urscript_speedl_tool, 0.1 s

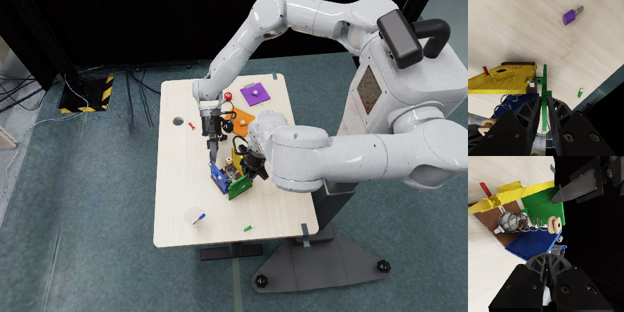R -81 932 524, 7 57 -82, 6 -82 -57, 0. L 37 952 469, -22 97 -14, 56 1 -83, 8. Camera 1071, 0 86 50, 100 0 0

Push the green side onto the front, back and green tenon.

speedl(in_tool([0.000, 0.000, 0.000, 0.00, 0.00, 0.00]), a=5) # right
rq_move(255) # right
speedl(in_tool([0.001, 0.002, -0.004, 0.00, 0.00, 0.00]), a=5) # left
rq_move(255) # left
